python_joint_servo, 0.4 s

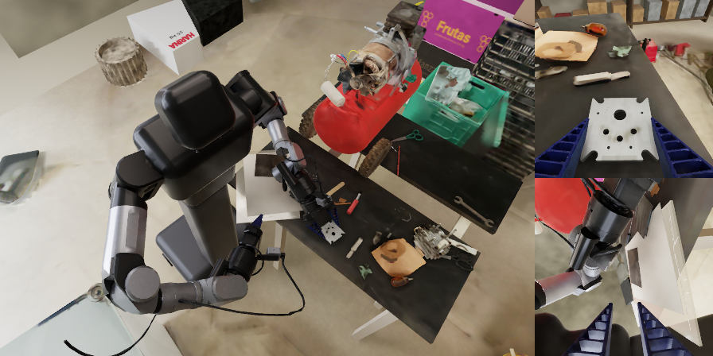R joints -78 -56 98 -96 2 -51 57, 221 40 124, -38 89 -26, 10 -24 -97, 29. L joints 16 35 -20 -126 -21 31 42, 396 226 25, 92 -11 -38, -12 -99 0, 70. Camera 586 -287 1151, -39 38 -84, 69 72 1
right.servo_j([-1.367, -0.969, 1.706, -1.681, 0.042, -0.894, 0.997])
right.gripper.move(0.029)
left.servo_j([0.278, 0.609, -0.344, -2.194, -0.374, 0.546, 0.729])
left.gripper.move(0.070)

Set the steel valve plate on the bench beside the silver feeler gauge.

left.servo_j([0.264, 0.577, -0.345, -2.139, -0.395, 0.507, 0.723])
left.gripper.move(0.056)
